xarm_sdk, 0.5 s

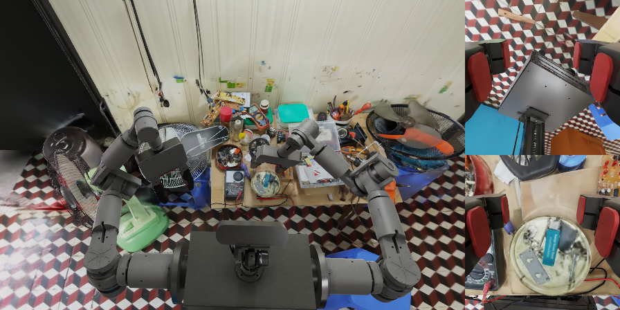R 575 -106 67, 30 14 -95, -9 -98 -17, 106. L 377 304 173, -16 -10 -98, 51 -86 0, 106. Camera -133 34 1333, 52 2 -85, 3 -100 -1
right.set_servo_cartesian([574.9, -106.4, 67.3, -170.0, -16.2, -7.9])
right.set_gripper_position(850)
left.set_servo_cartesian([377.3, 303.9, 173.3, 179.7, 10.6, 30.5])
left.set_gripper_position(850)

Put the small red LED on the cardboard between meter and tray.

right.set_servo_cartesian([576.0, -103.9, 68.9, -170.0, -16.2, -5.4])
left.set_servo_cartesian([377.2, 304.0, 173.2, 179.8, 10.7, 30.5])
